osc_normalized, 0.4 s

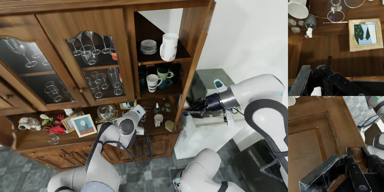R 225 -253 531, 15 72 -68, -85 44 28, 22. L 392 23 320, 70 -5 -71, 10 99 3, 88. Camera -121 -36 1069, 66 -2 -75, -6 -100 -3

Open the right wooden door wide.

[-0.066, -0.251, 0.000, -0.002, -0.003, 0.214, 0.99, 0.030, -0.212, -0.211, -0.002, 0.005, -0.012, -1.00]
